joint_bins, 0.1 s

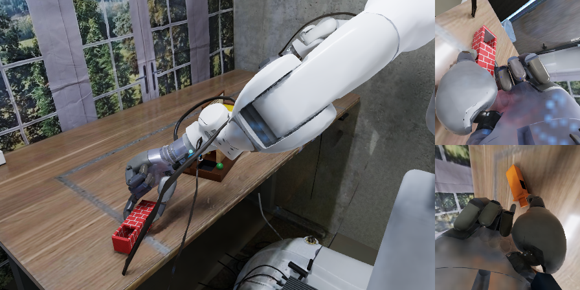R joints -39 -66 -23 -92 -79 36 12, 585 -415 63, 35 -57 -74, -86 -52 -1, 35, tips -71 -137 230, -68 -182 230, -38 -144 129, -10 -143 128, 2 -156 117. L joints 19 74 80 -116 83 34 -67, 432 487 41, -26 82 -50, 96 29 -1, 40, tips -66 139 223, -67 191 224, -30 148 125, -9 148 127, 6 160 114. Camera -58 863 550, 51 -71 -48, -81 -58 0

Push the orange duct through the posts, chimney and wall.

128 128 128 128 128 128 128 99 128 128 128 128 128 128 128 128 128 128 128 128 128 128 128 125 132 126 121 127 125 123 67 128 128 128 128 128 128 128 128 128 128 128 128 128 128 128
